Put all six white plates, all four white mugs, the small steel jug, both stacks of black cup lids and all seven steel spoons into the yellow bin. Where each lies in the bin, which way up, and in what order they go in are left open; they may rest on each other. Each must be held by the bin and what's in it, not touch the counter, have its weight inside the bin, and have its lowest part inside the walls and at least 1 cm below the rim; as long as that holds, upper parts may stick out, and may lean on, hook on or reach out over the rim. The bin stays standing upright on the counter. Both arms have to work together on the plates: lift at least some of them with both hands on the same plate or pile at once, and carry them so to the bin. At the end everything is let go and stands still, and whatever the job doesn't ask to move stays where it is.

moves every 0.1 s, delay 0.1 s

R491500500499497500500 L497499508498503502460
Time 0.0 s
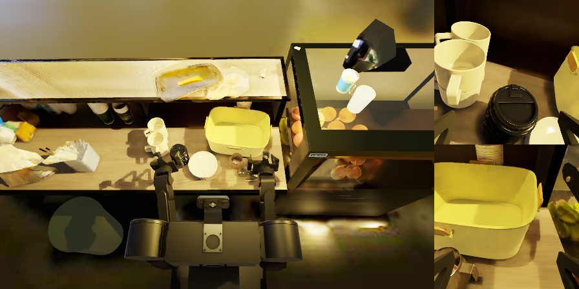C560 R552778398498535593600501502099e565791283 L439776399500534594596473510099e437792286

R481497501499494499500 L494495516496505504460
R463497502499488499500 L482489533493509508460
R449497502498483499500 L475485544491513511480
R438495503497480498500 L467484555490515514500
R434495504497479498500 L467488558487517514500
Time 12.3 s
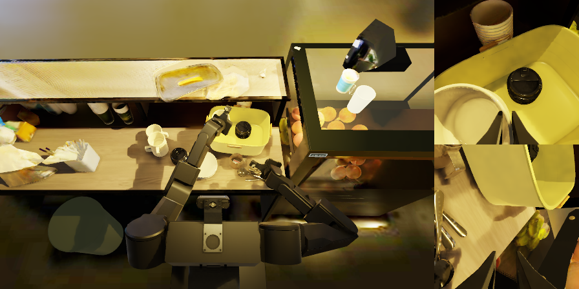C560 R562788387500561579531425558019e623747303 L518769443546560566578507438008e449762352

R518533451504485484500 L508557527495504497492
R518534453503486485500 L504562526493504497492
R514531466502489488500 L498561521493502499493
R515531476500492490500 L495558513494500501493
R513524495501497494500 L494550503495500503493
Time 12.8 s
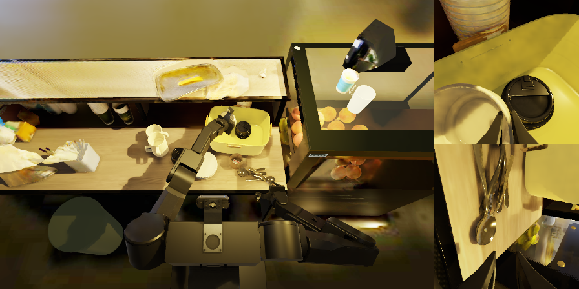C560 R567802368493554584500416554019e629741292 L522790456557554562575497433008e454750361

R511521504499500496500e496509497 L495541497495500505493
R507510507 L494526497496500504493
R503502505 L495513498497500504493
R504497503 L495502500499500503520
R504497504 L496498499500500503520
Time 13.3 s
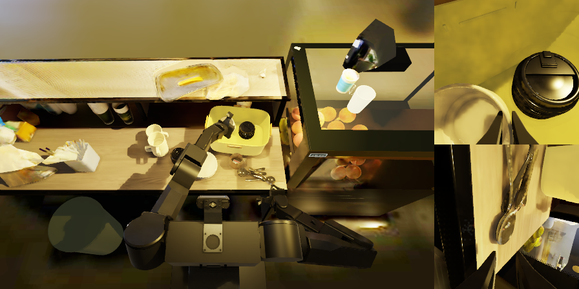C560 R569808368494556583496417556019e628743291 L521799455556559559574496433010e458743365

R504497504 L496498501501500502516
R503498503 L492506500
R503499502 L486515498498498503500
R502499501 L486514499498498502500
L487515498e494501500
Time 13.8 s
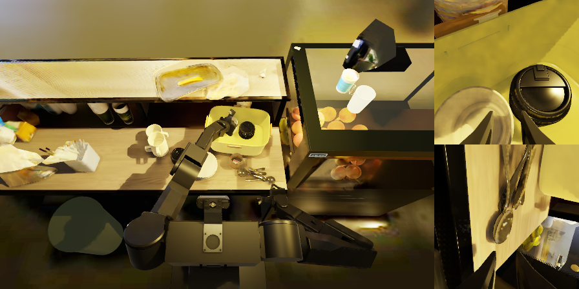C560 R569808369494555583497417555019e628743290 L524794456556557560574498433026e458743365

L486514499498499503500
L484512501500500505500
L484507503
L485506503
L488505502
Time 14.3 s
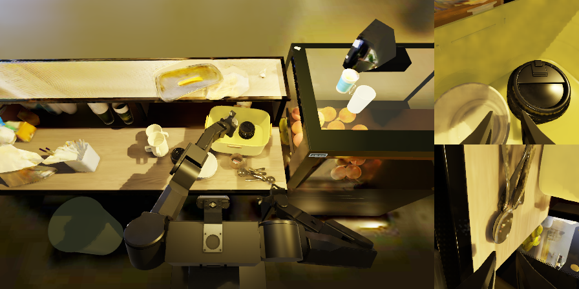C560 R569807369494555583497417555019e628743290 L522796456556558559574498433026e458743365

L495502501
hold
hold
hold
hold
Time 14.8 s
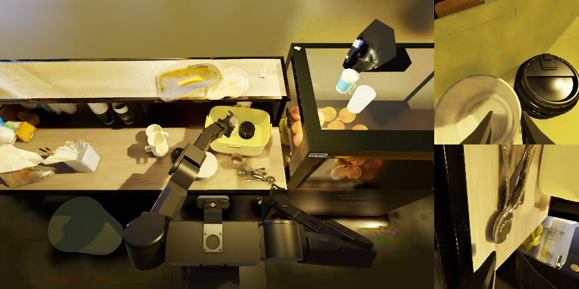C560 R569807369494555583497417555019e628743290 L521797456555559559574498433026e456743365

R500502502
R501504504
R501507505
R501507506500499500500
R498506508
R497506508
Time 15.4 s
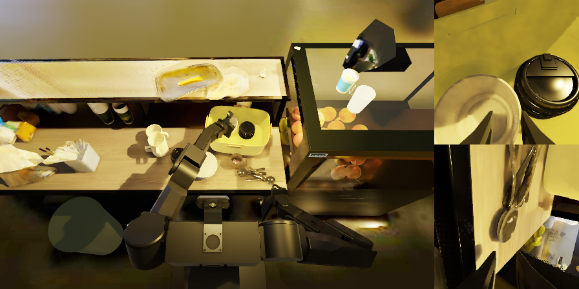C560 R571810370494556583496417556019e628743291 L521797456555559559574498433026e456743365

R496505505
R496505505
R495505507
R494505508
R495504506
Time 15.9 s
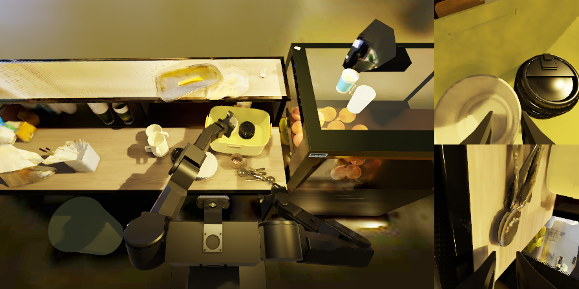C560 R572812372494556583496417555019e627745292 L521797456555559559574498433026e456743365

R496505505
R496506506
R494507505
R494508503
R494508502
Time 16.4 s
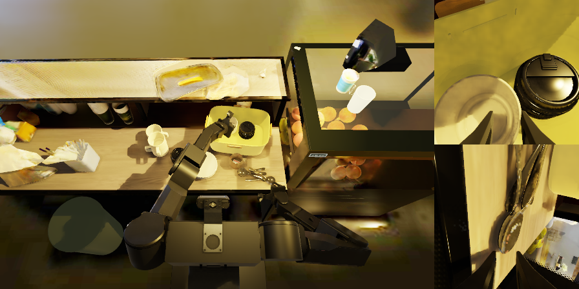C560 R572814374494555583496417555019e626747292 L521797456555559559574498433026e456743365

R495508501
R495508501
R494508501
R494510500
R500500500500500500500
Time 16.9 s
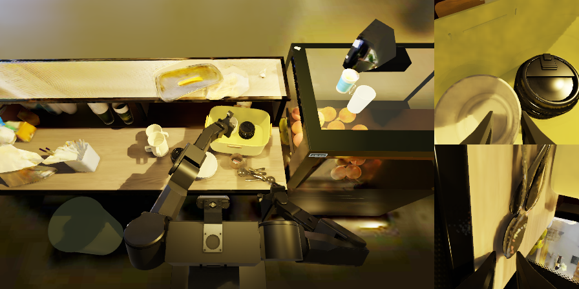C560 R572816375494554584496416554019e625748292 L521797456555559559574498433026e456743365

R500500500
hold
R497500500
R493502502
R489503504499498501500
R490503508
R491503511
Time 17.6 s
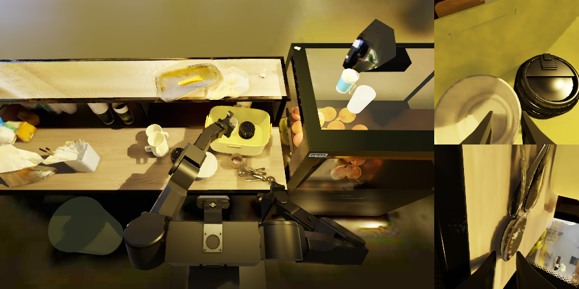C560 R571816377494554584495416554019e625749293 L521797456555559559574498433026e456743365

R493503509
R494503507
R494505503
R494506501
R494507499499500501493
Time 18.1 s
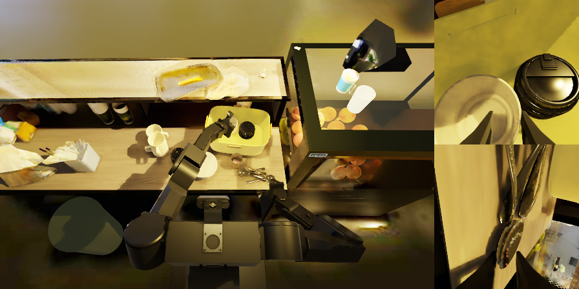C560 R571816380494554584495416554019e624750295 L521797456555559559574498433026e456743365

R494508497499500501493
R494507497499499501492
R494507496
R494506497499500501490
R494505497499500501492
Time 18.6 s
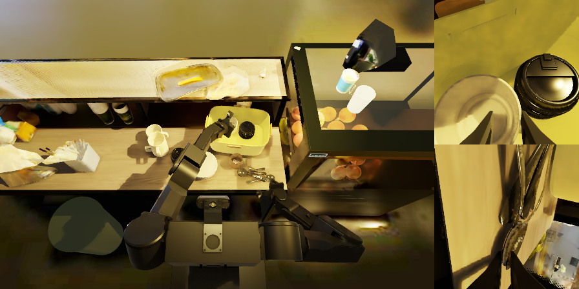C560 R571817380493554584495416554008e623750295 L521797456555559559574498433026e456743365

R494505497499499501494
R494505498499499501494
R495505498499500501494
R496502497
R498498497
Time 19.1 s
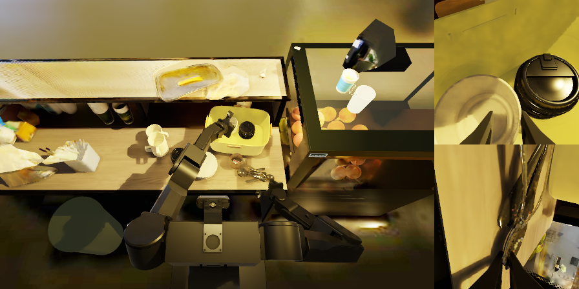C560 R570817380493553584497415553006e623751295 L521797456555559559574498433026e456743365

R498490498
R498482498
R499477499
R501473501
R500480502
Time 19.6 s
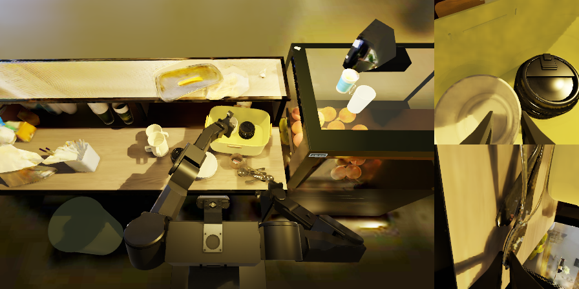C560 R569814378493557582496418557006e624749295 L521797456555559559574498433026e456743365

R500485504
R501488505
R502489505
R502489505
R502489505
R501491504
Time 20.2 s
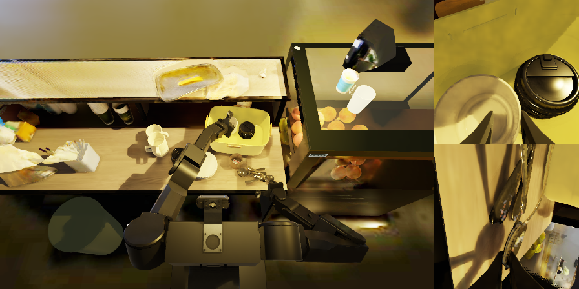C560 R569811378493556582496417556006e625747295 L521797456555559559574498433026e456743365

R501495503
R500497501
R501499500
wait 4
R499492501499500502494 L497492497
R498485501499501504494 L494483494
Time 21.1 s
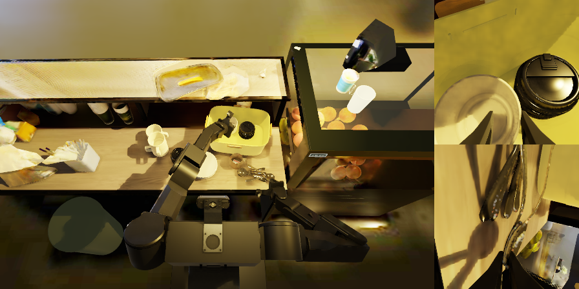C560 R569810378492556582498417556006e626746295 L521796455554561558574498433026e454745364

R494470505498504512494 L479470489501503502500
R489463507495506520494 L459463488501504506500
R486455512496507522494 L447455490503506508500
R485454514495509524494 L448456486503509510500
R483457516493511524494 L445460483501511511518
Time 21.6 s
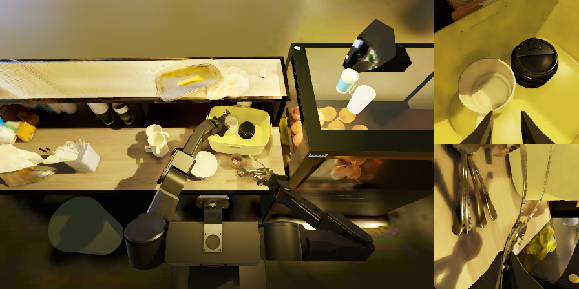C560 R565793382483561577534430563006e628742296 L509782445552570549565505424026e438753359

R483460518492512524494 L439467481498512512518
R480463525491513523494 L428473486497510511510
R476468527490514523494 L424476488495510509500
R475470532490515522494 L422476493495509508500
R479476533487517520494 L422479495494506508500
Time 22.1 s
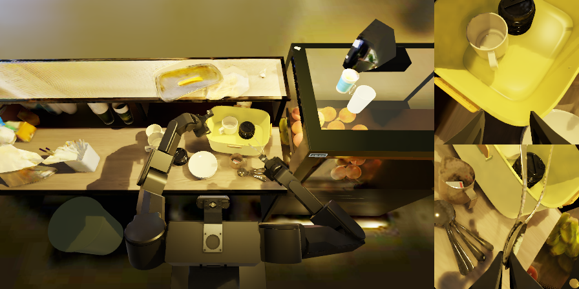C560 R558778391476568569570462561006e624746303 L484772433550582528543504410043e420748357

R479480537487518519494e462534539 L420487496492503508500
R479484540486518519494e458529542 L417493498492500508500e454460496
R478493541485519520494 L415496500493495508500e453459493
R481498544486519517494 L409499501494492512500
R481510542486517516494 L417501501494486509500
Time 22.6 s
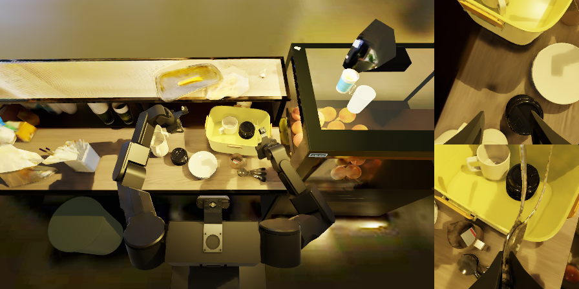C560 R548768410474577559594506533006e605759323 L446766430541590513538497407043e400732355

R481518540487516515494 L423503503494481510500
R485529538483517512494e467499535 L428502502494479512500e473474488
R486533538480517510494e468491539 L430499502494477514500e476470490
R492532533475514503494 L440501500494481514500
R493532525469512501494 L456506500495485511500
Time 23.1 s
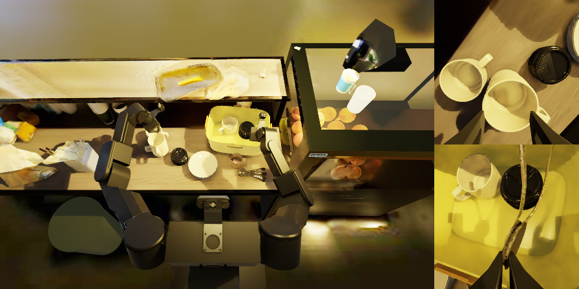C560 R543778428474587542595530498006e590756342 L416767432518597513567497426043e390723352

R498528519469510498494 L474515500497491507500
R503524514471509496494e478457541 L485516501499496503500e498489501
R504525508474508496494e481459534 L490511499499498502500e497486501
R509527506477507494494 L485502497499498504500
R503529501485505497494 L483495499500497502500
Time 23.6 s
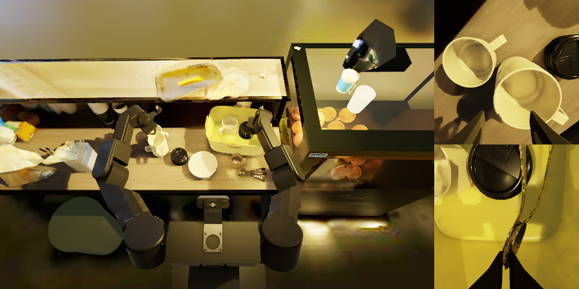C560 R544786435478598503593522472006e579742359 L413774432511599510571499430043e390720353

R500529498492502497494 L486495499
R496526492495500499494 L489496500e494486498
R491526487494500501494e495499502 L489496499e494483499
R486534484493499501494e492501502 L485497498500498503500
R495540484492498497494 L492499499
